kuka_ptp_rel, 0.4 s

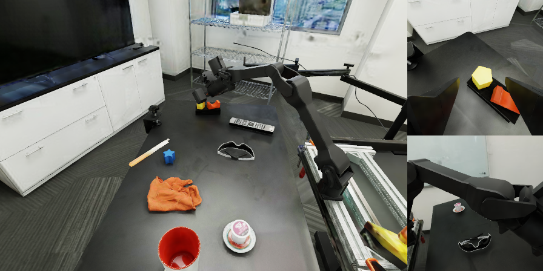R joints -46 136 113 -19 -3 -2, 448 -452 102, 55 -50 -67, -68 -73 0, 68. Camera 366 475 581, 7 -79 -61, -100 -9 0

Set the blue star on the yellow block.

PTP_REL {A1 0.87, A2 -0.49, A3 -0.70, A4 0.11, A5 0.50, A6 0.50}
GRIP(68.4)
